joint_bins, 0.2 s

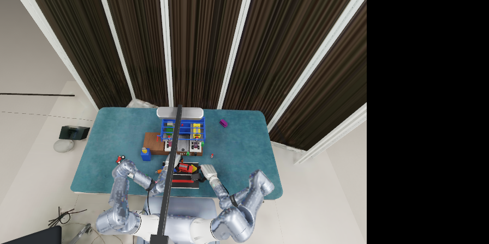R joints 46 -87 -4 -114 -45 76 -26, 315 -112 69, -17 72 -67, 97 24 0, 33, tips -22 96 109, -39 123 133, -34 77 77, -48 82 64, -65 80 58. L joints -72 -104 -13 -96 12 76 40, 389 5 43, -8 -49 -87, 99 -16 0, 55, tips -4 91 126, 11 134 149, 13 82 72, 32 78 72, 49 80 66. Camera -93 -35 1273, 56 3 -82, 5 -100 0

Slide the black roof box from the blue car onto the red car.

128 128 128 128 128 128 128 48 128 128 128 128 128 128 128 128 128 128 128 128 128 128 128 128 126 129 131 129 127 127 153 128 128 128 128 128 128 128 128 128 128 128 128 128 128 128
